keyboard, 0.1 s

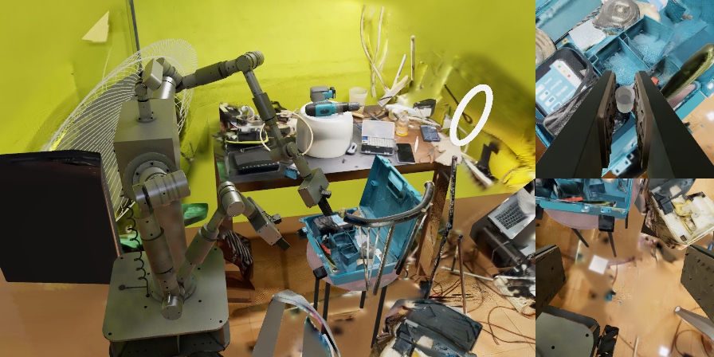R 39 1059 1203, 53 82 23, 40 0 -92, 75. L 236 1197 1516, 48 85 -20, -43 3 -90, 11. Camera 1376, 0 56 83, 100 0 0

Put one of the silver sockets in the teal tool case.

R> x1 L> d4 f14 s8 k1 q5 x11
